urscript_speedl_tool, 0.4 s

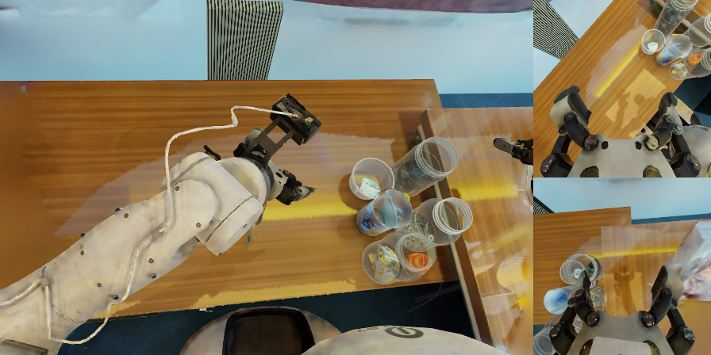R 618 613 343, -3 70 71, 100 0 5, 111. L 110 585 249, 48 71 52, 73 0 -68, 119. Camera 873, 13 93 36, 99 -14 0

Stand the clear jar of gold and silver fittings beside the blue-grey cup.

halt
